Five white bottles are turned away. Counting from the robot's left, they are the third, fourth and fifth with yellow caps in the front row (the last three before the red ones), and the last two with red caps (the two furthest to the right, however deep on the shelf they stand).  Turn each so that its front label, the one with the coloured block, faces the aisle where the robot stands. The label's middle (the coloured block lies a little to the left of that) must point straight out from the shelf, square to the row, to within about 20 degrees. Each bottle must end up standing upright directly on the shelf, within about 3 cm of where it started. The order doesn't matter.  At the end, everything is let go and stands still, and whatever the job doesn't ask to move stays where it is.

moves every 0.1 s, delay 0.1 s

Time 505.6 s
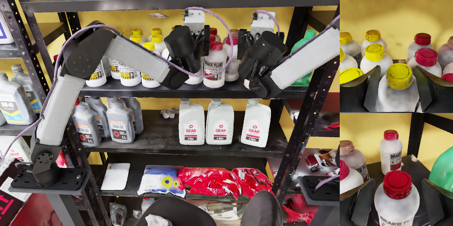C537 R575575440548484586587497451075 L517573456509479597600501491056

R501494499 L503510504499501503500
R501496499 L502507503
L501503501
L501501500
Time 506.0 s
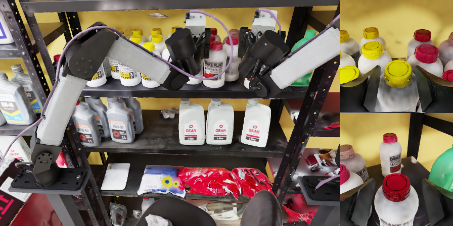C537 R575573440549483586587499451075 L518576457511480597599503490056

hold
hold
hold
hold
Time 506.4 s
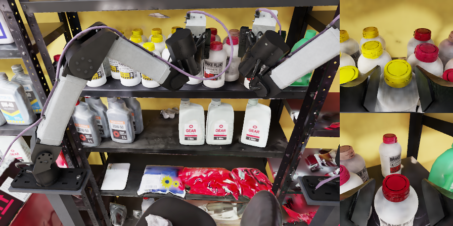C537 R575573440549483586587499451075 L518576457511480597599503490056

hold
R500501500499499499460 L500499500500500500474
R500501500499499499460 L500499500500500500474
R499501500499500499470 L500499500500500500483
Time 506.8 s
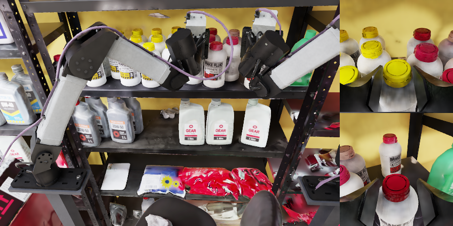C537 R575573440548483586587499451048 L518576457511480597599503489048

R500501500499500499483 L500499500500500500483
R500501500499500499483 L500499500500500500483
R500501500499500499483
R499498501500500500490 L499494500501500498490
R498495501501499501490 L499489499501500497490
R494488504503495501490 L497478494503497495490
